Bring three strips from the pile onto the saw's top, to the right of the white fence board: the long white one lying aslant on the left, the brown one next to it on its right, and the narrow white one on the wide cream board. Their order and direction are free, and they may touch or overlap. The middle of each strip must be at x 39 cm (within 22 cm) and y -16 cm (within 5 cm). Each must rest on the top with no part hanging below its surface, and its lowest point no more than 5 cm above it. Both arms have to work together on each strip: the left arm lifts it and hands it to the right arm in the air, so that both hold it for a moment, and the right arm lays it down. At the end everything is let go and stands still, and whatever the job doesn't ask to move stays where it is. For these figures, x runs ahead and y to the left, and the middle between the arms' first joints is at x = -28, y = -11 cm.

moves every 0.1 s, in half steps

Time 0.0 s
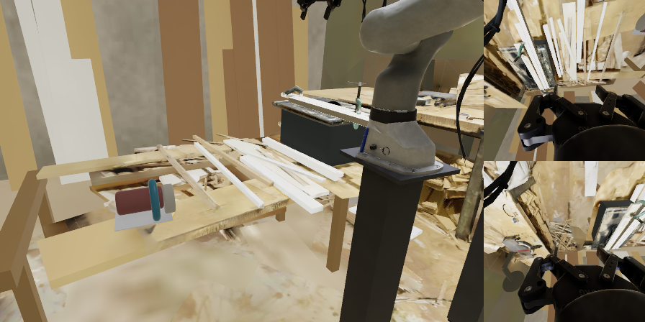C522 R731487601486587547406503465088e765445454 L560490539485588544406501466087e623445403

R482506507498504500494 L491510515498500500494
R465510512496508500494 L482520529498498500494
R430520527492516503489 L464538559496498498489
R412522534488522503494 L453548577494498498494
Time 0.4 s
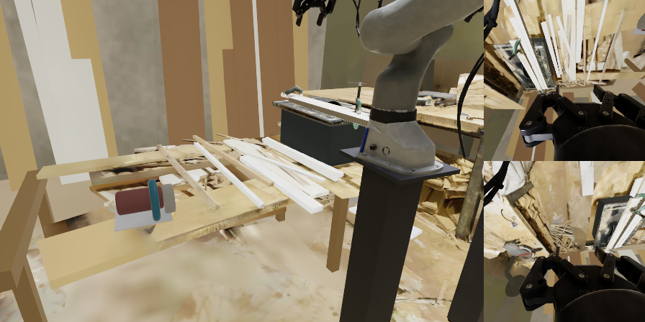C522 R722490604488589544404501473078e762438460 L555495547485589542406501465077e619436413

R390528541486526503488 L442560592494498496489
R383530544486528503494 L438566598494496498495
R381532544486530503489 L434574589494496498488
R385530546486530503494 L435580582492498499494
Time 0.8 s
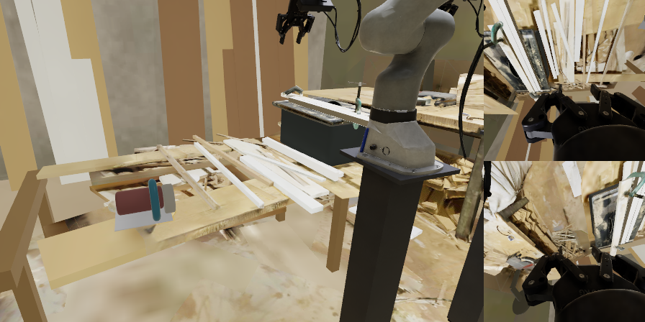C522 R698497613495593537400497494067e750424480 L542510565485592537407500463065e605420440

R383528546484530503488 L430588567494498496489
R383530546484530503492 L430594559494498496495
R383532546484528503488 L431604541496498498489
R383530546486528503494 L432606531496498498494
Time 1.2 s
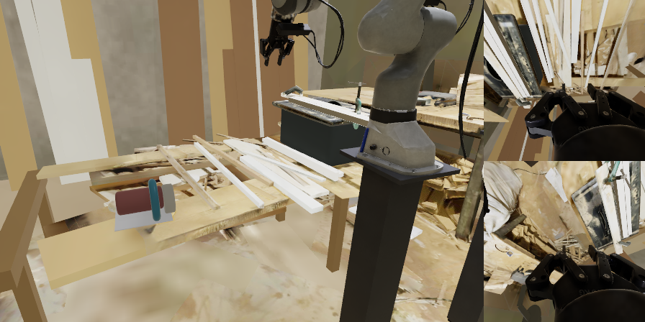C522 R673504621498596526401494516053e739418506 L528531575486594532408500461053e594418468

R383530546486530501495 L433612512496498498489
R383530546486530501500 L432612502496498498494
R383530546484530501500 L437612488498500498494
R383530546484530503500 L439614480
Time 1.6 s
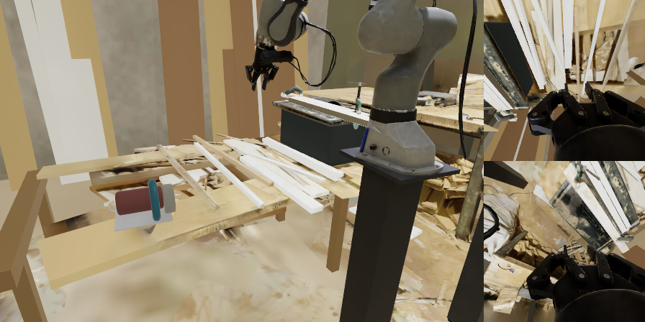C522 R649511630500599516408494538050e731422535 L515555573487595529409500460044e587424491

R381528546486528501500 L442612472500498498500
R383528544486528501500 L442612472
R394526541488526501500 L442612474498500500500
R404522540488524501500 L440614472
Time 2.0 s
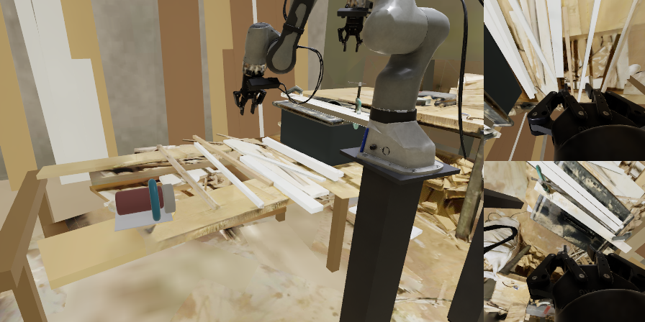C522 R626518638500600506417497556050e719438559 L503579566488595527409500459044e574436505

R424516531490520501500 L442614474498500500500
R436512526492516501500 L442612472498498498500
R457508519496510500500 L446602475
R469506514496508500500 L451592479
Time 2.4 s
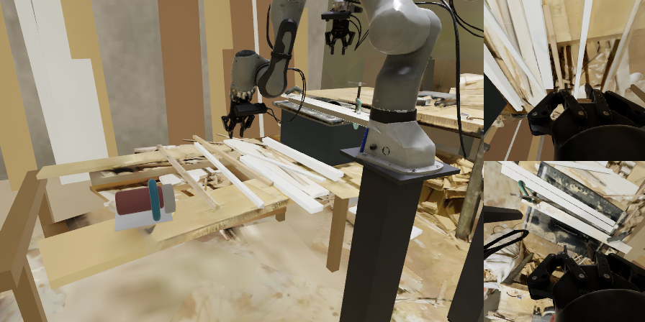C522 R614521642500600500423500564050e708452567 L491601559488596525409500458044e557451510

R486502507 L463574484
R496500504 L469562486500498500500
L478542493
L484532495
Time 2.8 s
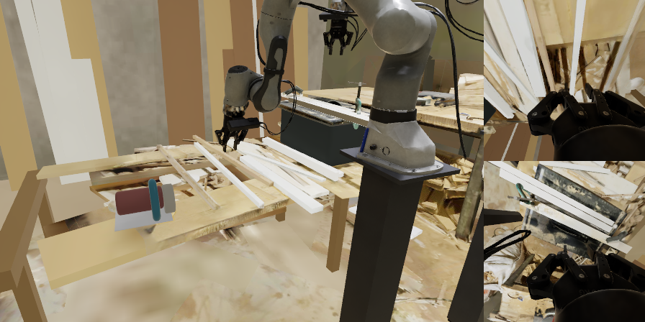C522 R612522643500600499424500565050e705455568 L485613556488596525410500457044e549461510

L492514499
L498506500
hold
hold
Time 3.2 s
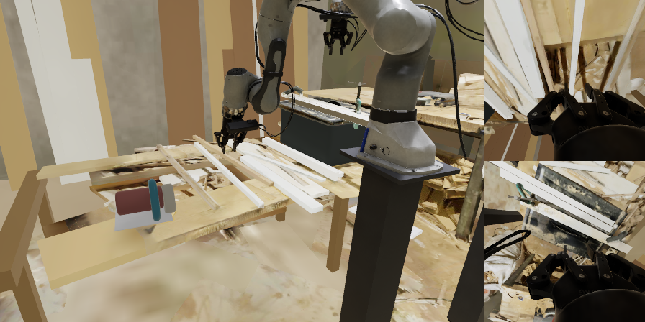C522 R613521643500600500424500565050e706454568 L485614556488596525410500457044e548463510

hold
hold
L498518500
L496538502
L490566507
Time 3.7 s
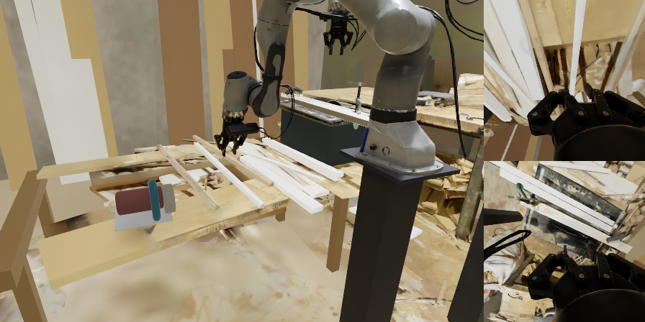C522 R613522643500600500424500565050e705454568 L485619556488596525410500457044e546467511

L487580509498500500500
L489578511
L491568511
L493552509
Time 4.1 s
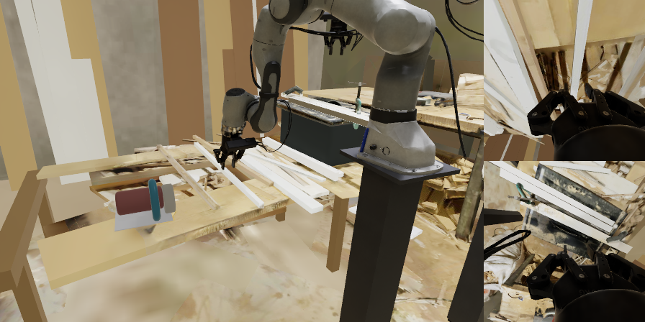C522 R613522643500600500424500565050e705454568 L483634557489596524410500457044e542480513

L492544507
L494532504
L496522504
L498510502
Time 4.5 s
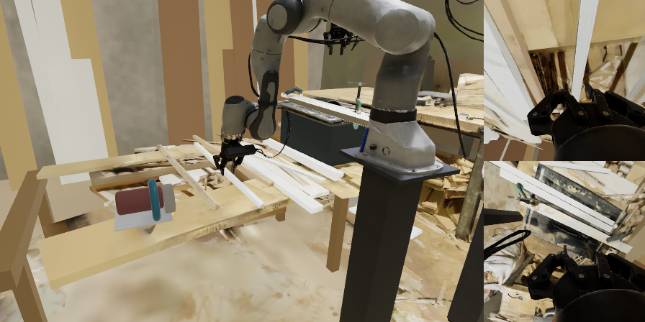C522 R613522643500600500424500565050e705454568 L483640558488596524410500457044e541486513

hold
hold
hold
hold
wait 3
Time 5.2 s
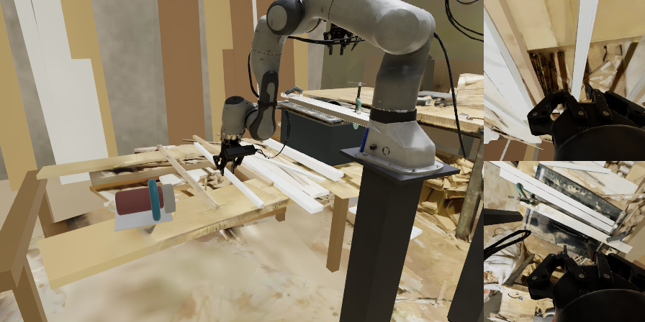C522 R613522643500600500424500565050e705454568 L482640558488596524410500457044e541487513

L500502502500500500460
L500502500500500500460
L500502500500500500460
L500500500500500500468
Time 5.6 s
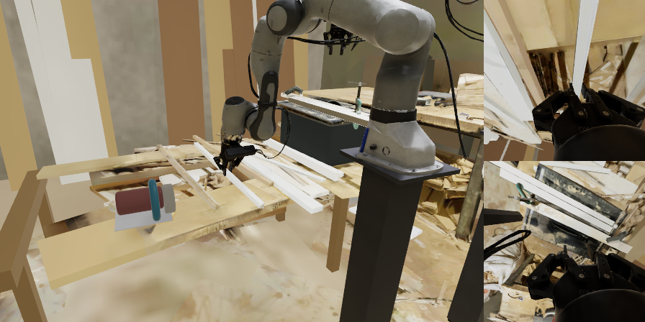C522 R613521643500600500424500565050e705454568 L482641558488596524410500457023e540487513

L500500500500500500477
L500500500500500500479
L500500500500500500479
L500488502500500500479
L500474502
L500446502
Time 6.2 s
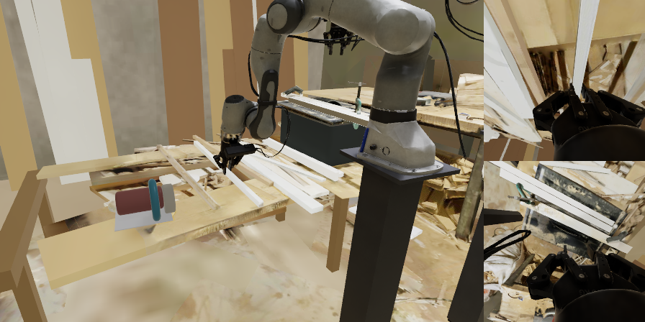C522 R613522643500600500424500565050e705454568 L482638559488596524410500457020e541484513

L502428500
L506404502500502500490
L508390503
L523376509500506498490
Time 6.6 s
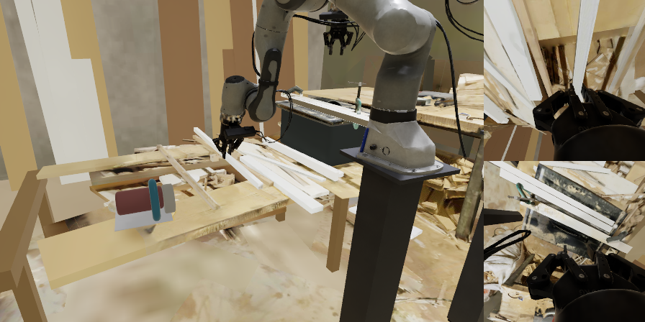C522 R613522643500600500424500565050e705454568 L482621560488596525409499458020e545470512

L533374512498510498490
L549378519498512498490
L558386524498514500490
L570394529498520500490
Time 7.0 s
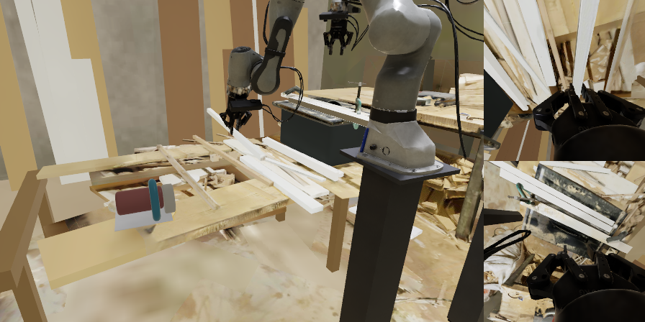C522 R613522643500600500424500565050e705454568 L492593566491596526405499469020e561448509

L574398529498522500490
L578402531500522498490
L578402533500522498490
L578404533498522498490
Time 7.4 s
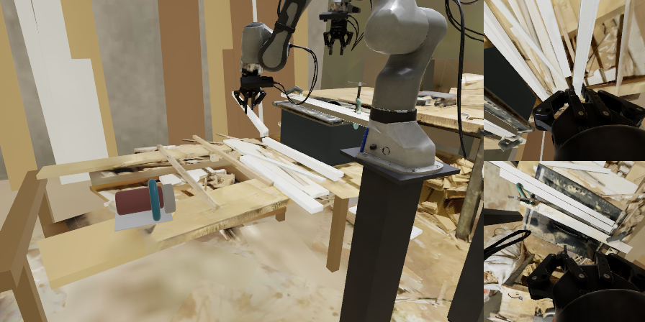C522 R613522643500600500424500565050e705454568 L508573574496596527401500486020e574434502

L580404535498522500490
L585408537500524500490
L587412536500524500490
L591420540498526498490
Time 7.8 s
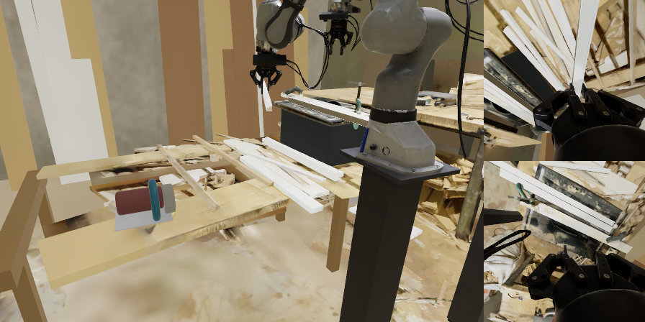C522 R613522643500600500424500565050e705454568 L526554583501596527400499505020e585425493

L595426544498528498490
L601438547500528498490
L601444549500530500490
L606454551500532500490
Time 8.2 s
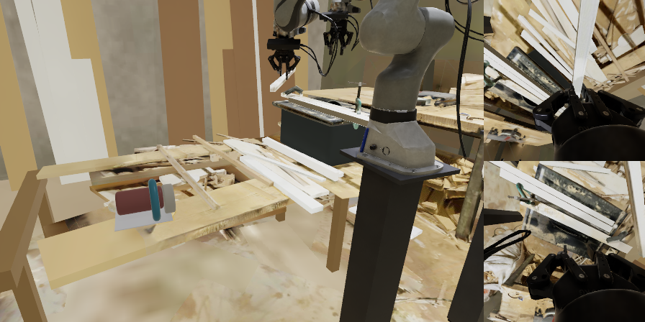C522 R613522643500600500424500565050e705454568 L547542593507596526404499528020e592422487

L608458553500532498490
L610470555500532498490
L610476555500532500490
L598484552500530500490
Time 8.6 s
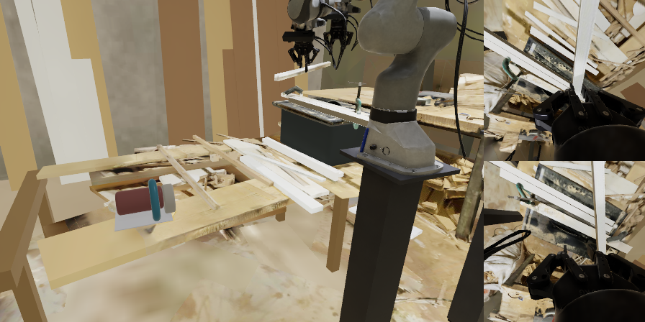C522 R613522643500600500424500565050e705454568 L570536605513596524413499550020e596422489

L587488546500526498490
L569490538498522498490
L560490532500518498490
L542492523500512500490
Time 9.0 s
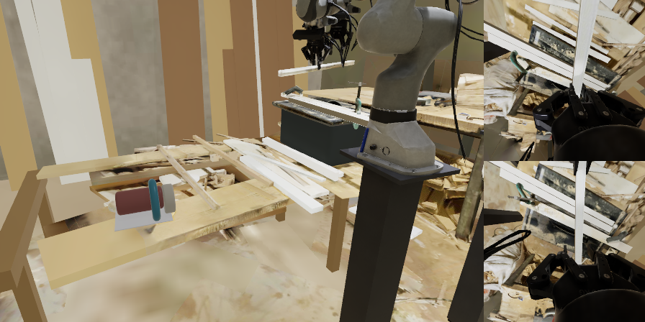C522 R613522643500600500424500565051e705454568 L585535613516596521422500563020e597423493

L529496514500508500490
L514496505
L506496502
L498498500
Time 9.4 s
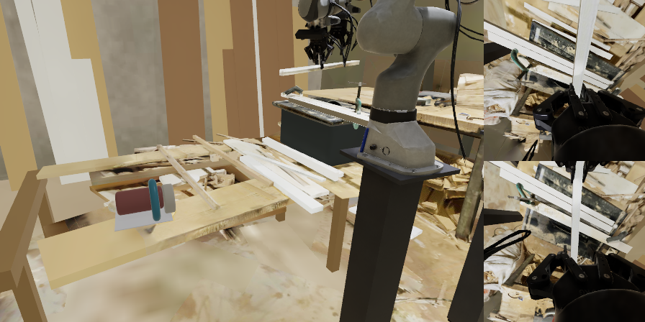C522 R613522643500600500424500565051e705454568 L587534614517596521424499565020e598424494

hold
hold
hold
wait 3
R496518496
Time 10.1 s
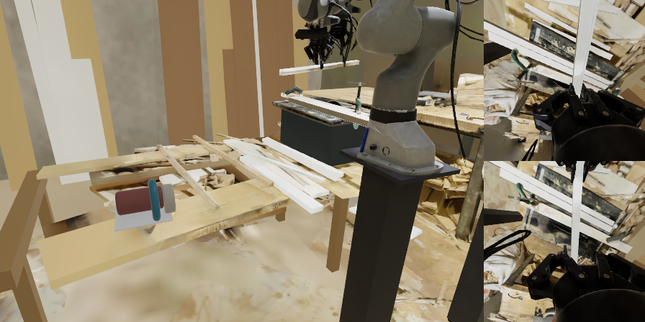C522 R612522643500600499424500565051e705455568 L587534614517596521424500565020e597424494

R494536494
R485560487
R479566483502498500500
R477548479
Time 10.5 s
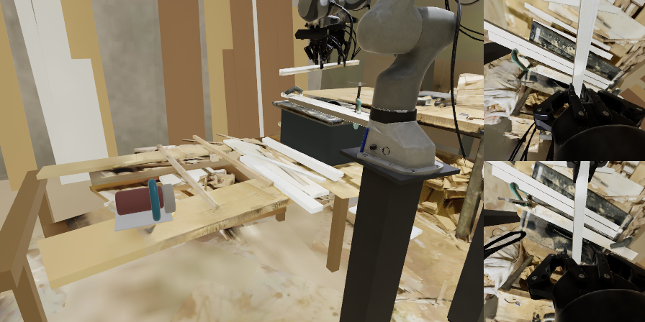C522 R609533640500600500424500564051e705455568 L587534614517596521424500565020e598424494

R479524479
R491502489
hold
hold
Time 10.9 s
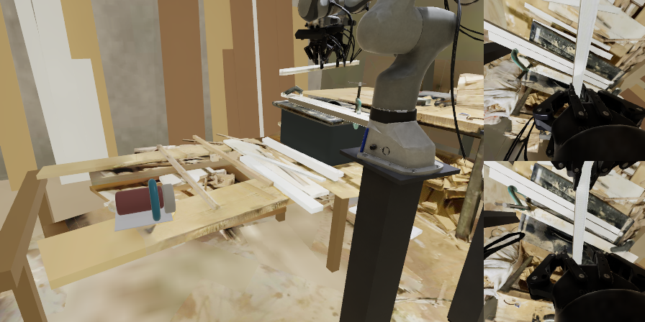C522 R607535638500600500424500564051e704455567 L587534614517596521424500565020e598424494

hold
hold
hold
R500502502500500500460
R500504502500500500460
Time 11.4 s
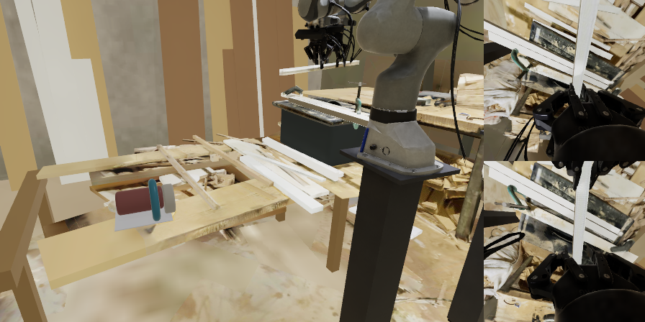C522 R608535638500600500423500564048e704455567 L587534614517596521424500565020e598424494

R500504502500500500460
R498502500500500500462
R498500500500500500472
R500500500500500500480
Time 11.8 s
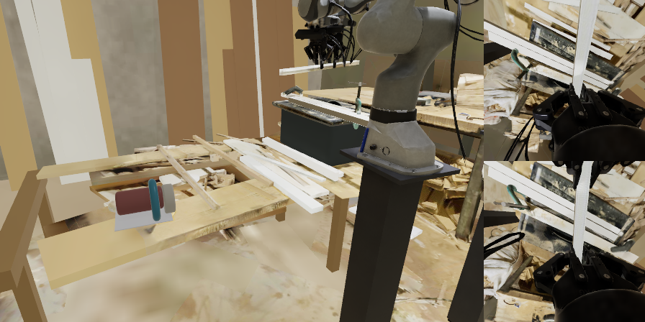C522 R608535638500600500424500564021e704456567 L587534614517596521424500565020e597424494

R500500500500500500480
R500500500500500500480
L500498500
L500498500500500500524
L500496500500500500524
L500496500500500500524
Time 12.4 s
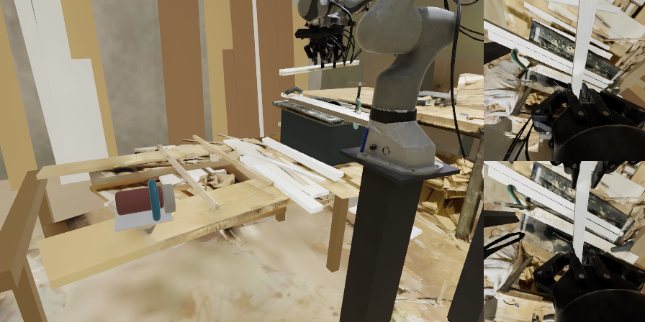C522 R608536638500600500423500564021e704456567 L587533614517596521424499565028e598423494

L500500498500500500516
L493488488500500500507
L487474481
L462454466500496500500
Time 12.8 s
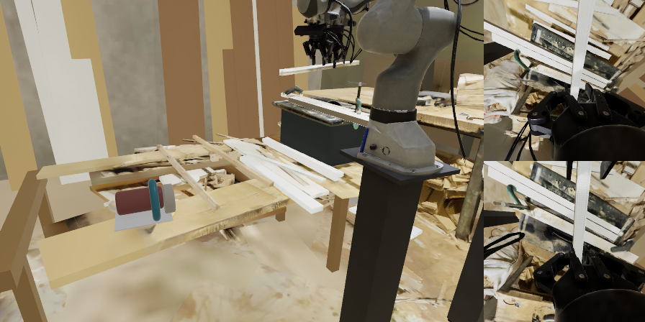C522 R608535638500600500424500564021e704456567 L585529612517596521423499564045e597422491

L443446458500492500500
R504500504500494500490 L407478462500478500500
R507500508500486500490 L390510471500466500500
R515500513500474500490 L379540482502460502500
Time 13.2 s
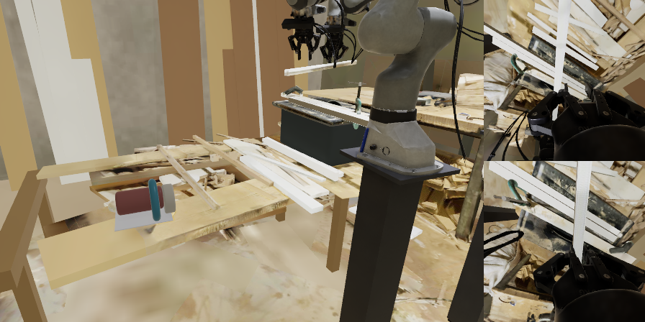C522 R608535639500600500420500561021e704456568 L568524605514596524414500552045e596420484

R519500515500466500490 L383540490502460502500
R523500519500460500490 L387542489502460500500
R524500522500456500490 L387550487502460500500
R526500522500454500490 L391564489504462500500
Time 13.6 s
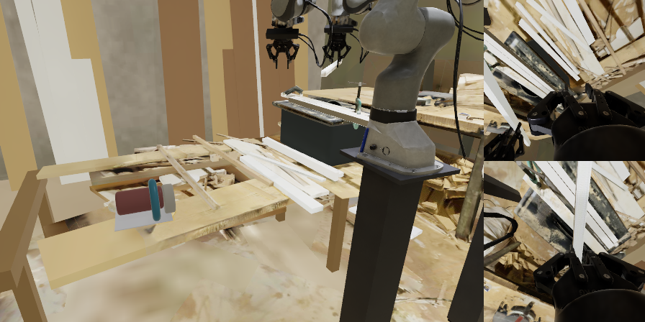C522 R613535643500600501405500531021e707455569 L541535602505595529402499520045e590423490

R526502522500454500490 L399572491502464502500
R525502520500454500490 L409584492502466502500
R524500522500454500490 L415588494502468500500
R524500522500454500490 L427600495504470500500
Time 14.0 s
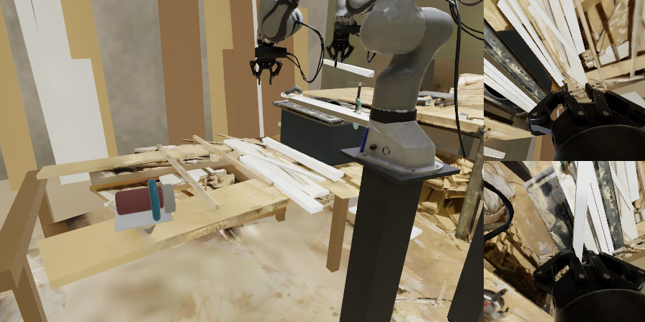C522 R618535647500600501400500501021e710455571 L524550600498595531400499497045e584428499

R524500522498454500490 L431606495502472500500
R523516521498454498490 L442612496502474502500
R524528522500456500490 L442610498502476500500
R513574515500468500490 L442610496502476500500
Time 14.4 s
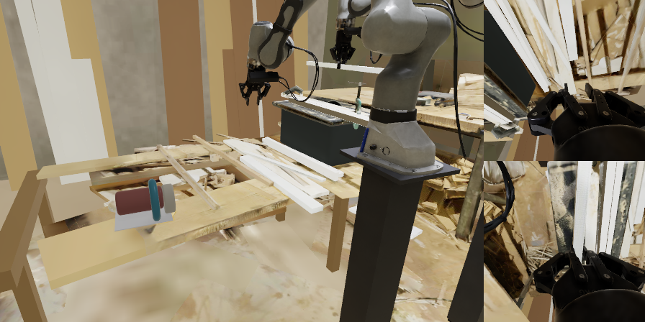C522 R623539652500600500406500465021e713457574 L509575597491595530403499475045e574442513

R505608508500480500490 L442610496504476500500
R494622500500490500490 L444610496504476500500
R492606503 L444610496502476500500
R496582500 L446596500502478500500
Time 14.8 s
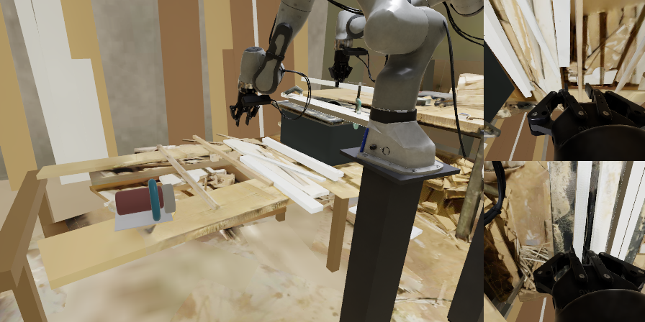C522 R623562653500600499409500459021e712464578 L498598595486595529409500458045e564458521

R496578500 L454586501502480502500
R496572500 L466570498502484500500
R498564502 L470560498502486500500
R500546504 L478540501502490500500
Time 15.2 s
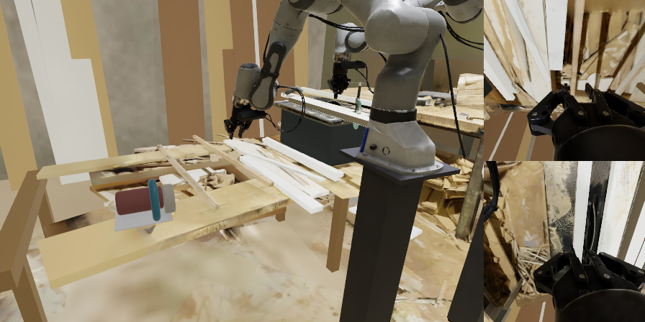C522 R623575652500600499409500459021e710470580 L491610594483594528414500449045e559470525

R498540502 L484530501502494500500
R498528502 L494516502
R498522502 L496506502
R498510504
